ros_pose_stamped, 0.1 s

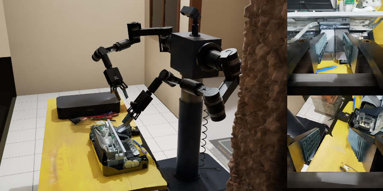R 434 -107 183, -22 60 -77, 94 34 0, 49. L 492 139 126, 65 -3 -76, -5 -100 0, 29. Camera 950 1675 873, -32 -88 -34, -94 35 0
right_pose: {position: {x: 0.4337, y: -0.1072, z: 0.1826}, orientation: {x: -0.543, y: -0.768, z: -0.194, w: 0.279}}
right_gripper: {position: 0.0486}
left_pose: {position: {x: 0.4922, y: 0.1385, z: 0.1264}, orientation: {x: 0.938, y: -0.023, z: 0.345, w: 0.009}}
left_gripper: {position: 0.0285}

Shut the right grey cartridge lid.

right_pose: {position: {x: 0.4338, y: -0.1072, z: 0.1825}, orientation: {x: -0.543, y: -0.768, z: -0.195, w: 0.280}}
right_gripper: {position: 0.0496}
left_pose: {position: {x: 0.4892, y: 0.1384, z: 0.1221}, orientation: {x: 0.939, y: -0.021, z: 0.344, w: 0.009}}
left_gripper: {position: 0.0283}
